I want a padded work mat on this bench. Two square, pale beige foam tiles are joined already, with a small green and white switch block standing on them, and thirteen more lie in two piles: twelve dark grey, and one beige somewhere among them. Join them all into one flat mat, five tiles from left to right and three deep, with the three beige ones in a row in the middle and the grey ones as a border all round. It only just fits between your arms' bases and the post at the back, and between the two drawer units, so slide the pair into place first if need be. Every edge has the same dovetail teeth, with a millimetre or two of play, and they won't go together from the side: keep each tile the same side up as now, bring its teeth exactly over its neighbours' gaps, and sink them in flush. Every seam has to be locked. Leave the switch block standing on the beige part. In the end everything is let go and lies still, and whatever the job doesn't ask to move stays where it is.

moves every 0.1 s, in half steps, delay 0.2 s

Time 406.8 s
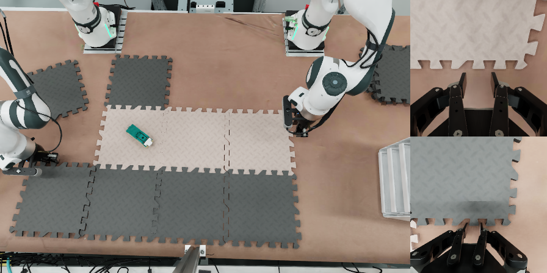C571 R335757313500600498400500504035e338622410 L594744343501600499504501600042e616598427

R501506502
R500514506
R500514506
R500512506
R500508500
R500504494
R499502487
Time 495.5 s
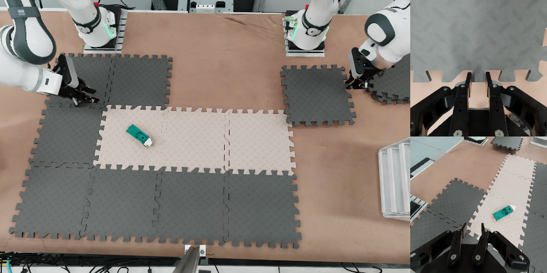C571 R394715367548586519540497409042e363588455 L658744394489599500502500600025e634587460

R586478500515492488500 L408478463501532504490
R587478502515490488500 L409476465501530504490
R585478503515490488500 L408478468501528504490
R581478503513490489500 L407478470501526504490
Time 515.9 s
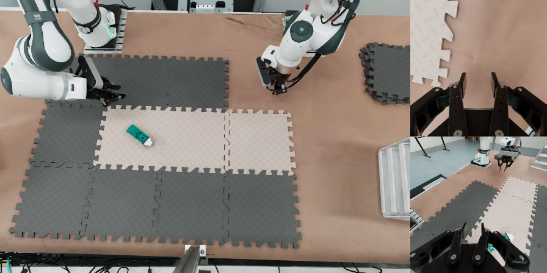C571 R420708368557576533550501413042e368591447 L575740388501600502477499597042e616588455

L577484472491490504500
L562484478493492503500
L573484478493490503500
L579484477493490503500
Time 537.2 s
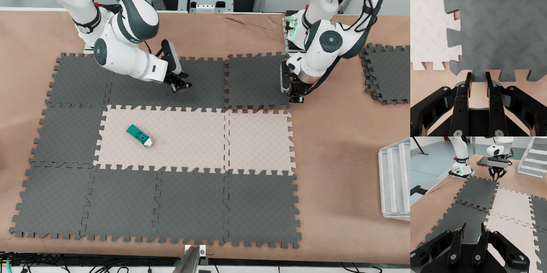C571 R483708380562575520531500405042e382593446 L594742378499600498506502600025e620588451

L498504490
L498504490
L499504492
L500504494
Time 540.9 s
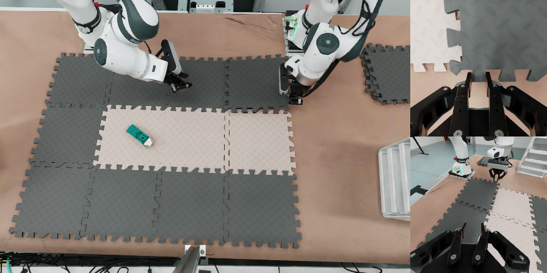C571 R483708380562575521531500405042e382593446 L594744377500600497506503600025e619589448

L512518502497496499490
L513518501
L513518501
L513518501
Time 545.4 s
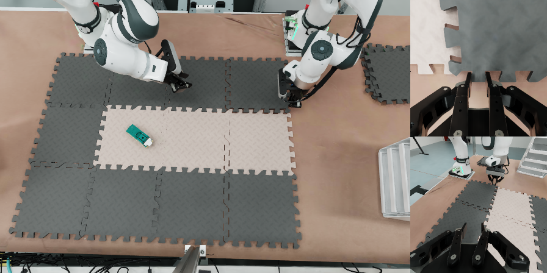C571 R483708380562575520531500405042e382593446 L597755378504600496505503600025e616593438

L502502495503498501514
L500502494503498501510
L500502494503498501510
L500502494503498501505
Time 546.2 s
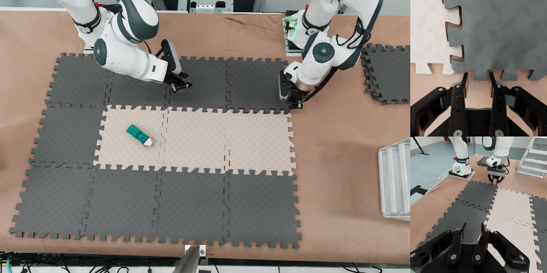C571 R483708380562575520531500405042e382593446 L598756378503600498503502600036e616593436

hold
hold
hold
hold
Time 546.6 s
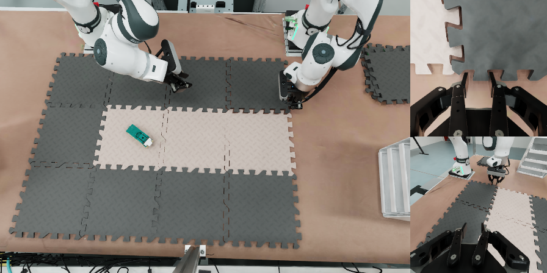C571 R483708380562575520531500405042e382593446 L598756378503600498503502600036e616593436

L503508501
L506520500
L506520500
L506518498
L500512494
L494508491
L491504493
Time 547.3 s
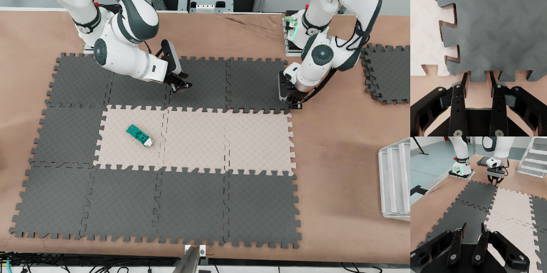C571 R483708380562575520531500405042e382593446 L598757379504600500503500600036e615594435

L489502494
L485502495
L482502498
L478502500
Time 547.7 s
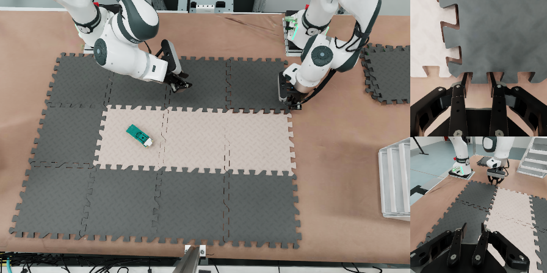C571 R483708380562575520531500405042e382593446 L598758378503600500503500600036e615594434

L477502501
L477502501
L475502501
L475502501
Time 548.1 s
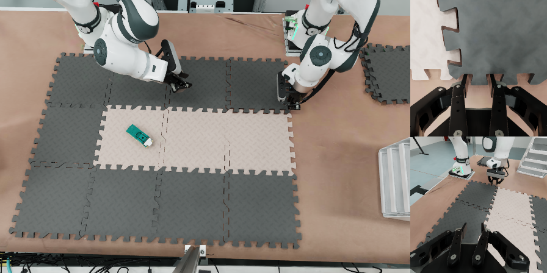C571 R483708380562575520531500405042e382593446 L597758378503600499505501600036e614595434

L475502501
L478504500
L483504500
L490502502498496501504
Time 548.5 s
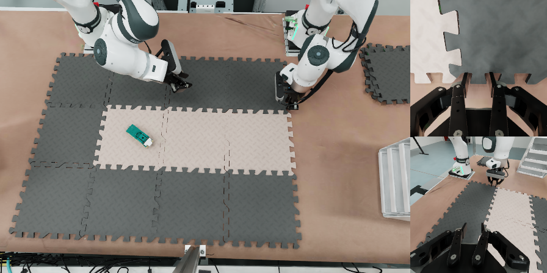C571 R483708380562575520531500405042e382593446 L595758378503600499505501600036e614595434

L496498501498496501505
L496480501498496501506
L496460501
L497428503
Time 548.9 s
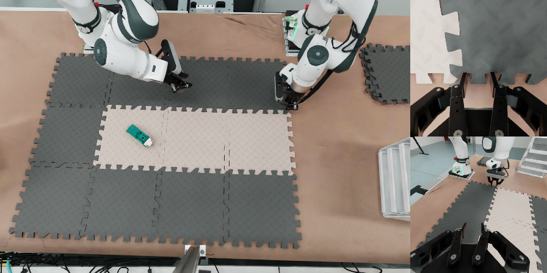C571 R483708380562575520531500405042e382593446 L594758378503600499505501600040e614594434

L498396505
L500404506
L501424508
L505454513
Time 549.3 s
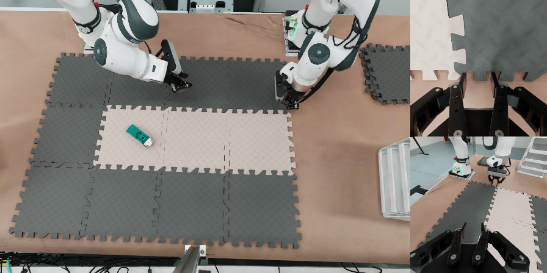C571 R483708380562575520531500405042e382593446 L593752377503600499503501600042e615593438

L507478519
L508490520
L507492519
L505488513
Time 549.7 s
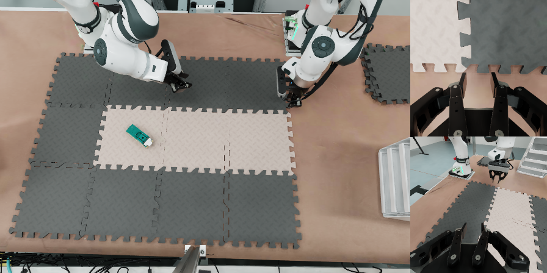C571 R483708380562575520531500405042e382593446 L593746376503600498503502600042e618590446

L504486509
L501488504
L501490502
L500496500
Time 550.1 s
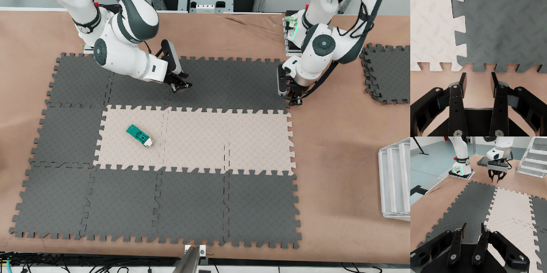C571 R483708380562575520531500405042e382593446 L594745378503600498503502600042e618589447

hold
L499504498
L499506498
L499506498
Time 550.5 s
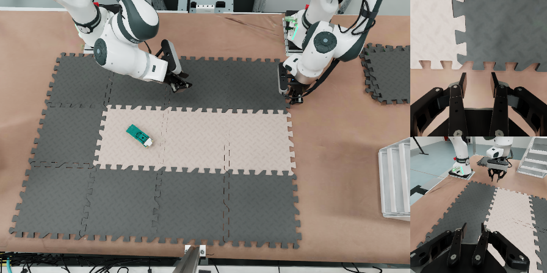C571 R483708380562575520531500405042e382593446 L594744378503600498503502600042e619589449

L499506498
L499504498
L499506498
L499504498
L499504498
L509506494502498499500e499502492
L537506485502490499500e506502487
L583506471503476501500e515502483
L638506458501460502500e527504481
L695506455501446502500e539504478
L745508466501434502500e549504478
L780508490501422502500e559506481
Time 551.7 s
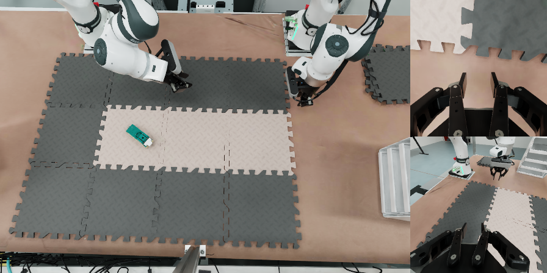C571 R483708380562575520531500405042e382593446 L606744375502600499490501600042e622589448

L706508498501444502500e543504483
L719508525500438500500e547506488
L733508556500430500500e554506494
L774510600501414502500e565506500
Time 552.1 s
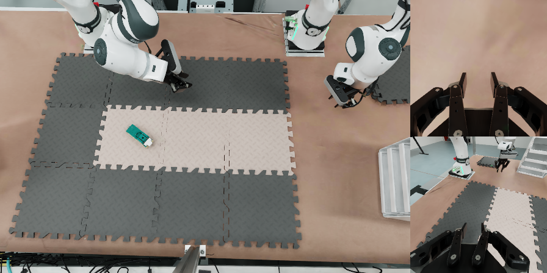C571 R483708380562575520531500405042e382593446 L643745375501600500457500590042e630589448

L714508585500434500500e551506499
L716508623500432500500e553506509
L703508654498426501500e552506518
L707508698498418501500e556506527
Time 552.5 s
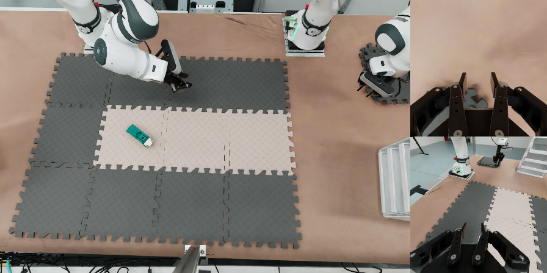C571 R483708380562575520531500405042e382593446 L679745389500600500427499568042e637590449

L654508656499440498500e544506519
L638506674501440497500e539506523
L610506676501440497500e536506525
L601506690499438498500e534506527
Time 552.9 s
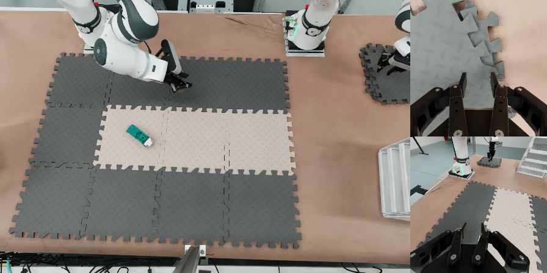C571 R483708380562575520531500405042e382593446 L706746416498600499407499537042e644590454

L587506693501442497500e533506528
L565506666501452497500e527506524
L542504612501466497500e520504513
L526504554501482497500e515504500
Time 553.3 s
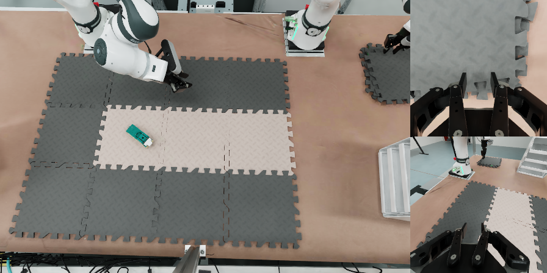C571 R483708380562575520531500405042e382593446 L718746444499600498400499508042e648590460

L520504518503492497500
L515504500
L516504498
L515504500
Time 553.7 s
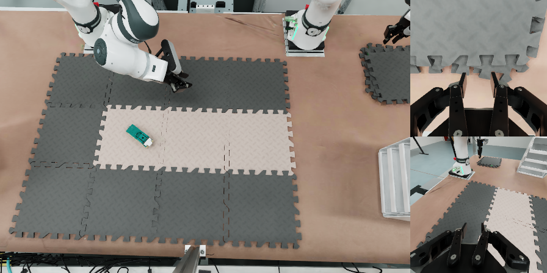C571 R483708380562575520531500405042e382593446 L721746455499600498400499497042e649590462

L516504502
L516504502
L512504502
L507502502
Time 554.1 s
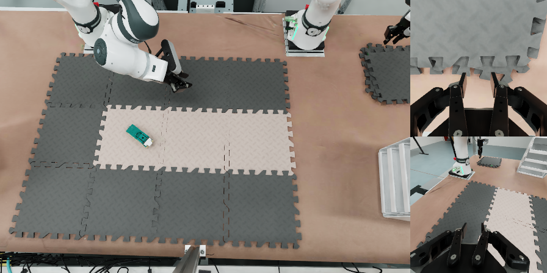C571 R483708380562575520531500405042e382593446 L721747454499600498400499497042e649590462

hold
hold
hold
hold
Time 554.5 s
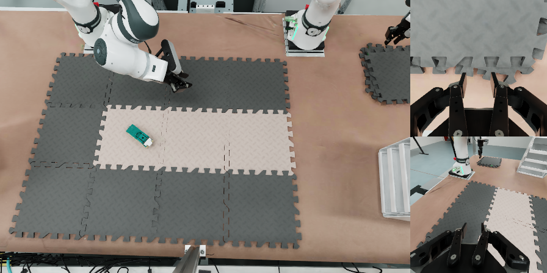C571 R483708380562575520531500405042e382593446 L723747454500600499400500496042e650591460

hold
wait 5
R505498491502502499500e502502495
R518492465501508497500e508508482
R539484424502516495500e519520462
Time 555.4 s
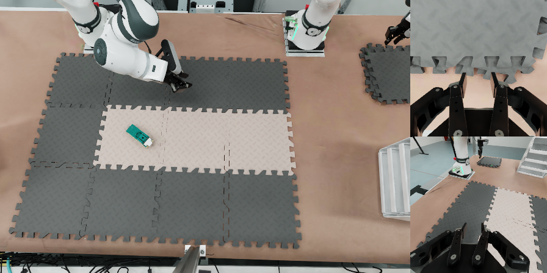C571 R483708380562575520531500405042e382593446 L723747454500600499400500496042e650591460

R565474375503528490500e531536438
R586474326503538486500e549554412
R601484288504544483500e565576388
R607498264507548480500e577598373
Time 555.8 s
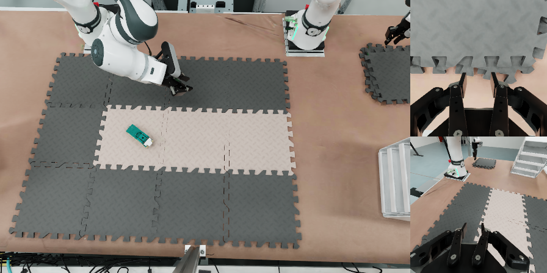C571 R485704371565575515524499403042e383594444 L723747454500600500400500496042e650591460

R587514317507536484500e566586394
R583522312507538484500e568598396
R578522306504542483500e571608403
R578514290503548481500e575620408
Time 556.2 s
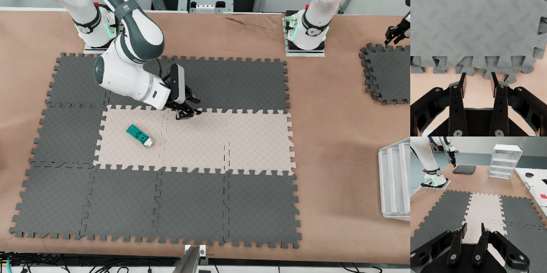C571 R495700344571571503505499400042e390602433 L723747454500600499400500496042e650591460

R575512292501548480500e577628412 L496500500
R569518309499542481500e573632419 L496502500
R563524338500536483500e565626431
R554524371499530486500e554614446
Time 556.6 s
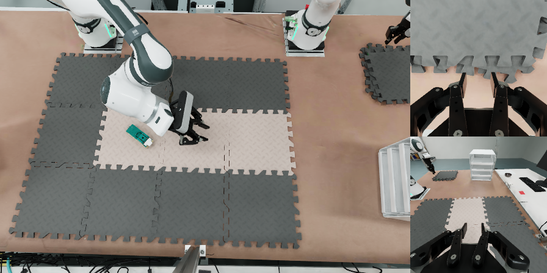C571 R501700319574566488484499401042e397614423 L723747455501600499400501496042e650591461

R542522406499522487500e542590460
R533518437500516489500e528566472
R522514459501510491500
R516512470502508493500
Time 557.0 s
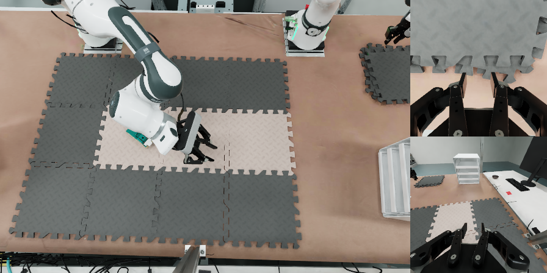C571 R507702303574563478473499404042e404625417 L722747455500600499400500496042e650591461

R512512476502508493500
R510514477502506495500
R509516479502506495500
R510516481502506495500
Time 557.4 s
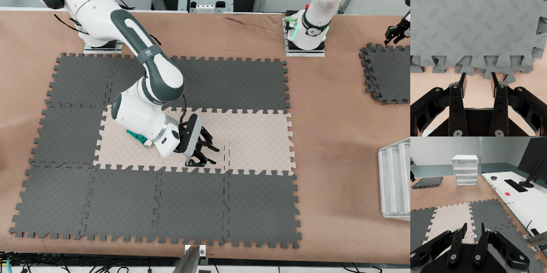C571 R508701302575562477471499404042e405627415 L722747455500600499400500496042e650591461

R507514484500504496500
R504508490
R502500495
R502494499
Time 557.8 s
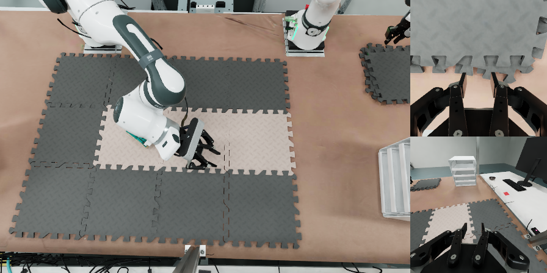C571 R509704299575561476469500405042e405630414 L722747455500600499400500496042e650591461

R499490503
R498494505
R498498505
R496500506
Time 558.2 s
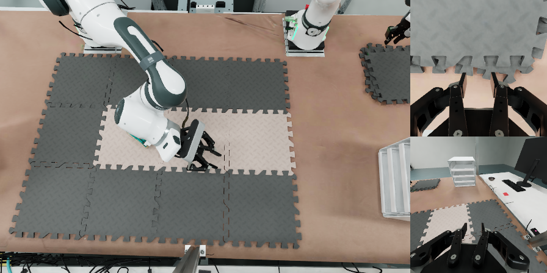C571 R510703298576560475468500405042e406631414 L722747455500600499400500496042e650591461

R496500506
R496500506
R496500506
R496500506
R496500506 L501508487
R496500506 L501514476
R496500506 L501516476
R496498506 L502524484
R498498505 L505532496
L506534504
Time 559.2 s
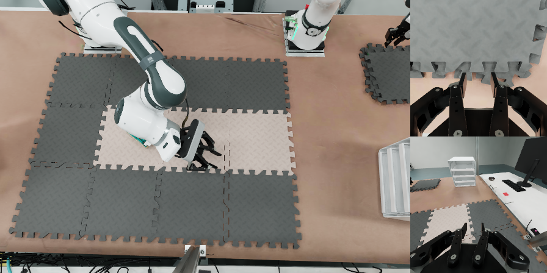C571 R509703299576560475469500405042e406631414 L722747451500600498400500496042e650591460

L506538509
L508536510
L508534510
L510530509
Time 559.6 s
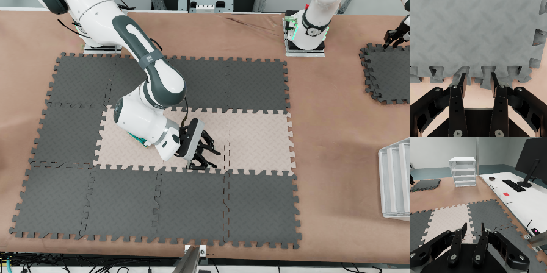C571 R509703299576561475469500405042e405630414 L721749450500600497400500497042e652591458

L511528506
L513526506
L513524506
L513524506
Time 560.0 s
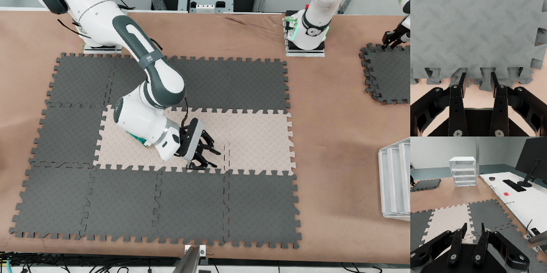C571 R509703299576561476469500405042e405630414 L721751451500600497400500497042e654592457

L514524507
L513524506
L513522506
L513520506
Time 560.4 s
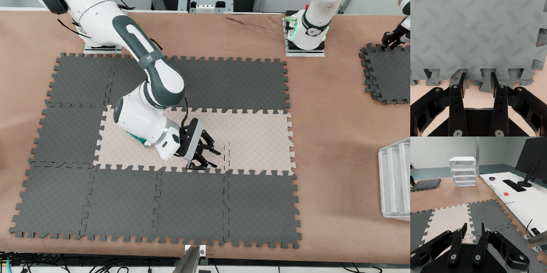C571 R509703299576561476469500405042e405630414 L721752451500600497400500497042e654593456

L511518506
L511518506
L511516506
L508514503
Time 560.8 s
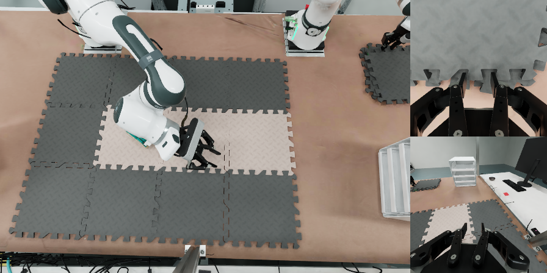C571 R509703299576561476469500405042e405630414 L721753451500600498400500496042e656593455

L505508502
hold
hold
L497494497498500501460
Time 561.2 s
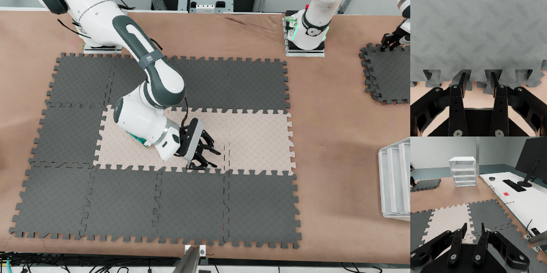C571 R509703299576561476469500405042e405630414 L723755452500600500400500496042e658595453

L497494497498500501460
L497494497498500501460
L497494497498500501474
L497494497498500501474
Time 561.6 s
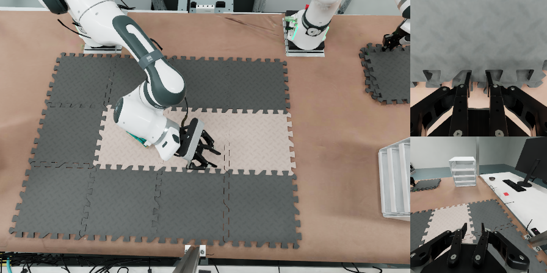C571 R509703299576561476469500405042e405630414 L723756452500600500400500496027e659595453

L497494497498500501474
L497494497
L497494497
L497494497
L497494497
L497494497
L496496500
L496498500
